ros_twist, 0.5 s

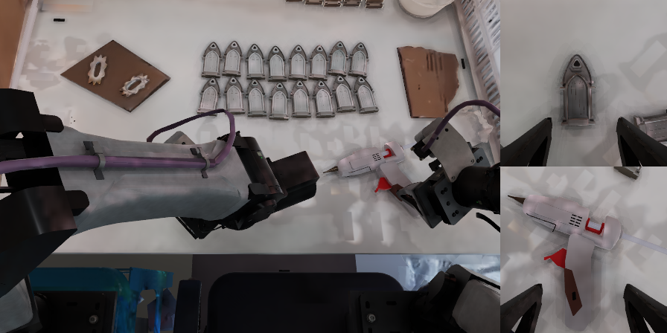R 203 -291 60, 39 31 -87, 62 -79 0, 70. L 184 59 44, 35 32 -88, 71 -71 3, 55. Camera -14 9 663, 37 -5 -93, 0 -100 5

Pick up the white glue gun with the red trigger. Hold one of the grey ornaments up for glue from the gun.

right_twist: {linear: {x: 0.002, y: -0.001, z: 0.001}, angular: {x: 0.00, y: 0.00, z: 0.00}}
right_gripper: {position: 0.069}
left_twist: {linear: {x: 0.000, y: 0.000, z: 0.000}, angular: {x: 0.00, y: 0.00, z: 0.00}}
left_gripper: {position: 0.054}
